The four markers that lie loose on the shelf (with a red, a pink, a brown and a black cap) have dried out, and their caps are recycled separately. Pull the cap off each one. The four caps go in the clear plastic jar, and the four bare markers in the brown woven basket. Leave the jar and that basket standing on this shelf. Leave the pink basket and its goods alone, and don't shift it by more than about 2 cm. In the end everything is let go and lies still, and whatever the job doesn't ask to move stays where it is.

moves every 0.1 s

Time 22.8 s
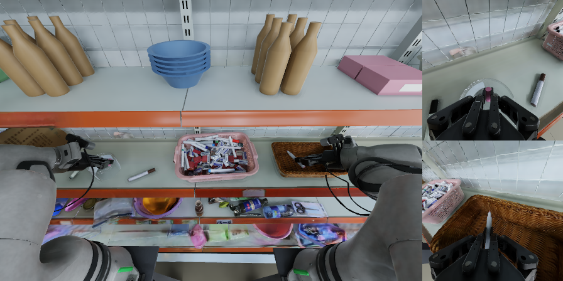C545 R602649361451570552585525546013e652542234 L381648360529578556590499456015e356518251

R503500501 L499501498
R502500501
hold
hold
hold
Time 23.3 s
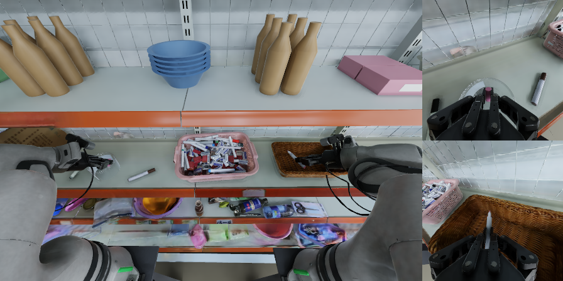C545 R602649361452571552586525545013e652541235 L380648360528578555590499456015e356517252

hold
hold
hold
hold
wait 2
R499499500501500500514 L500500500500500500514
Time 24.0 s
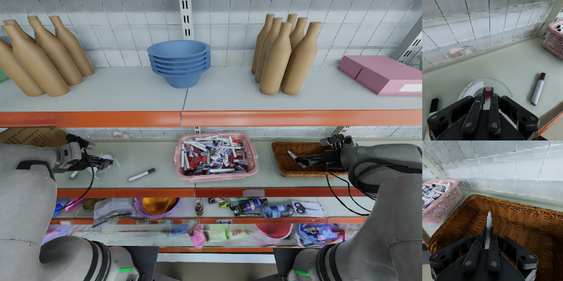C545 R603649361452571552586525545013e652541236 L381648360528578555590499456015e356517252

R499499500501500500510 L500500500500500500509
R499499500500500500510 L500500500500500500509
hold
R500492498501500501500 L499493497501500499500
R501484497503501501500 L499485496
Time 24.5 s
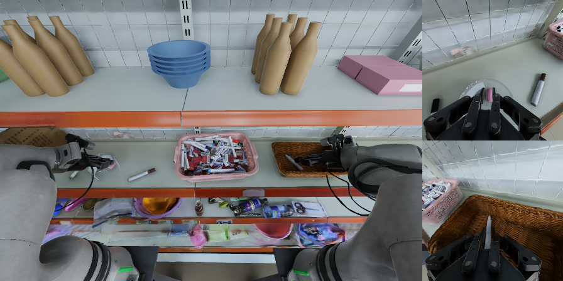C545 R602648361452570553586524545022e651541234 L381647360528578556590500456024e357517250

R504471493505502502500 L499469495505499498500
R507460490507502503500 L500458494507499497500
R516453477506502501500 L506451500511499492500
R523451466505502500500 L511447507515499487500
R534456453503501496500 L516457518515499483500
